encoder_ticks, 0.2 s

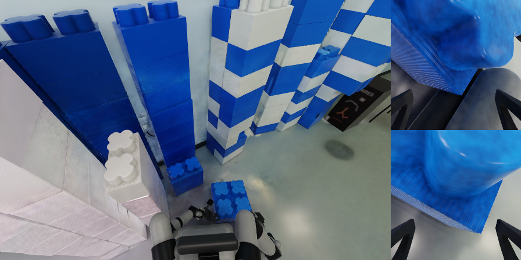R joints 21 42 -8 -51 2 -32 -13, 222 -407 133, 66 15 -74, 47 -85 25, 90. L joints -2 11 -52 -61 31 27 -22, 243 -112 170, -6 -73 -68, -55 -55 63, 90. Camera -51 25 1546, 67 -3 -75, -7 -100 -3
2289,2528,1956,1465,2075,1686,1899,90,2031,2168,1453,1350,2398,2355,1794,90

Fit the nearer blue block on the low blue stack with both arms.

2242,2410,2091,1581,1931,1640,1840,90,2038,2101,1475,1428,2351,2333,1774,89
